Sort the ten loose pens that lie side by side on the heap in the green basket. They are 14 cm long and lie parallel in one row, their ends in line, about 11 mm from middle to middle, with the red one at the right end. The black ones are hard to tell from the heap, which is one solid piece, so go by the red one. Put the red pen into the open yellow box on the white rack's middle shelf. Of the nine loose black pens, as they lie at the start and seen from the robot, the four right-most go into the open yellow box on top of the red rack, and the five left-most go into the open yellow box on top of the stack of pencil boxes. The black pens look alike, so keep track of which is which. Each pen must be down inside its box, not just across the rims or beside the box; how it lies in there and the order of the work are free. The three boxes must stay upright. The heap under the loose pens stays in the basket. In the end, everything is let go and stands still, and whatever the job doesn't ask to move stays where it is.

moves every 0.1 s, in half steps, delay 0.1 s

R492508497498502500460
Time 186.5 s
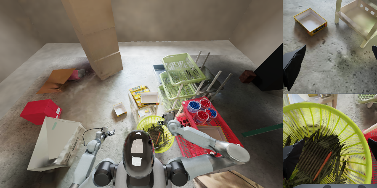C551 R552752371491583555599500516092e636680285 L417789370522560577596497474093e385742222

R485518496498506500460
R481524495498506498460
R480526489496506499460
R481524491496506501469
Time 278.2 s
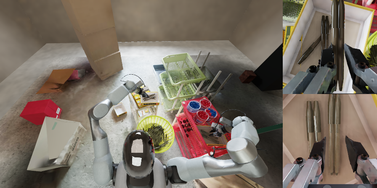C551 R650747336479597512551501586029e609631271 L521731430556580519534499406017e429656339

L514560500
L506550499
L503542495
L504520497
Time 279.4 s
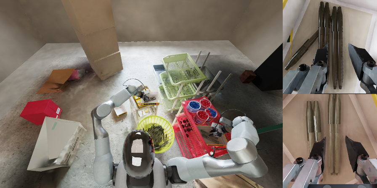C551 R650747336479597512551501586029e609631271 L523745430556580520534500406029e430661342

L502496500
L502496500
L496462499
L489426495
L486406498
L486410498
L490448499
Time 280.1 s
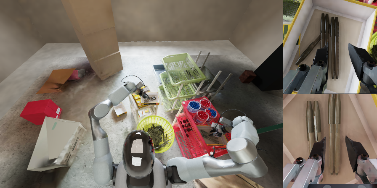C551 R650747336479597512551501586029e609631271 L520731429556580519533499406029e429656339

L496482503
hold
hold
R497464496
R497430492
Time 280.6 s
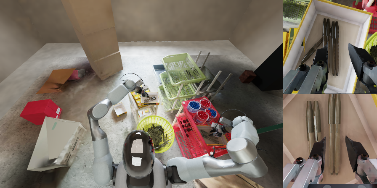C551 R649746336478597512551501586029e608631271 L520727429556580520534500406029e429653338

R503410495
R501412496
R499412496
R501412496
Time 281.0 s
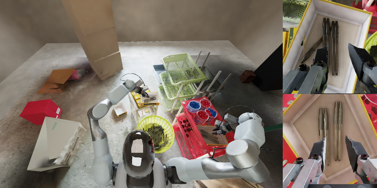C551 R648729334478597511551502586029e603627267 L520727429556580520534500406029e429654338

R504446499e478484499
R505482503e487492506
hold
hold
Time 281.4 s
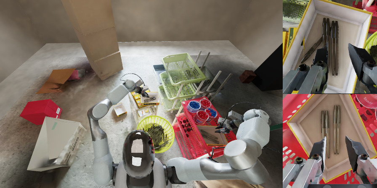C551 R648720334478597512551501586029e600624266 L520727429556580520534500406029e429654338

hold
hold
hold
hold
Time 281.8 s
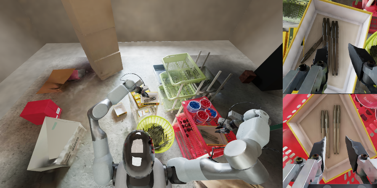C551 R648720334478597512551501586029e600624266 L520727429556580520534500406029e429654338

hold
hold
hold
hold
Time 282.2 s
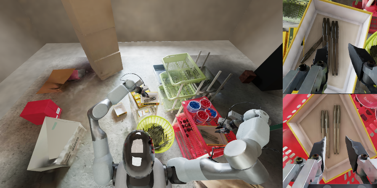C551 R648720334478597512551501586029e600624266 L520727429556580520534500406029e429654338

hold
hold
hold
hold
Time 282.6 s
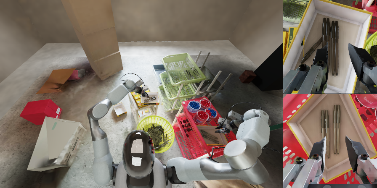C551 R648720334478597512551501586029e600624266 L520727429556580520534500406029e429654338

done
